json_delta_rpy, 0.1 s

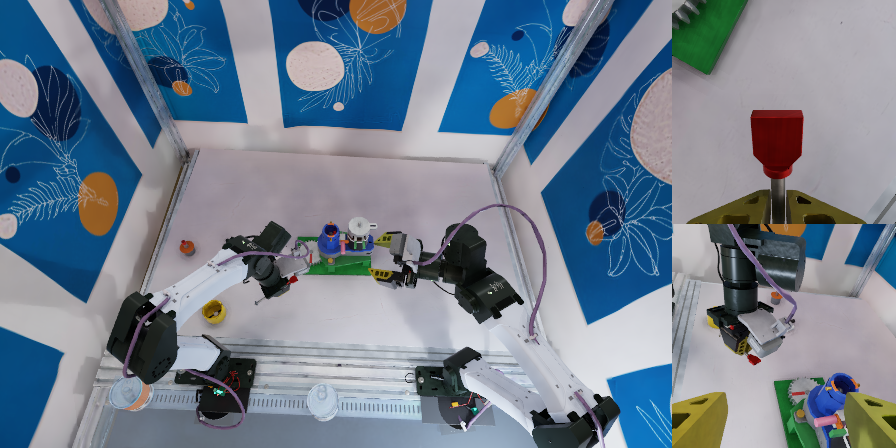R 190 -77 317, 27 93 -27, 95 -20 23, 55. L 207 158 101, 10 -22 -97, -85 -53 3, 5. Camera -165 18 991, 55 0 -84, 4 -100 3

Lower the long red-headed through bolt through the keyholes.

{"right": {"position": {"x": 1.3, "y": -0.1, "z": -2.0}, "rotation": {"roll": -0.2, "pitch": 0.3, "yaw": -0.3}, "grip": 0.58}, "left": {"position": {"x": -1.3, "y": -9.6, "z": 10.7}, "rotation": {"roll": -2.6, "pitch": -1.5, "yaw": -2.7}, "grip": 0.00}}
